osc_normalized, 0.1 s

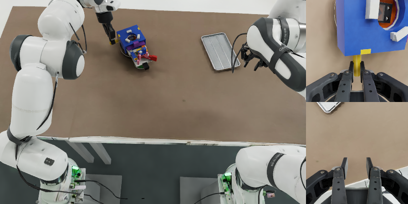R 383 -384 248, 0 0 -100, -37 -93 0, 38. L 636 223 69, -34 -18 -92, -80 -46 38, 15. Camera -181 9 1031, 44 0 -90, 3 -100 2

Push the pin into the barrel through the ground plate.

[0.000, 0.000, 0.000, 0.000, 0.000, 0.000, 0.12, 0.000, 0.000, 0.000, 0.000, 0.000, 0.000, 1.00]
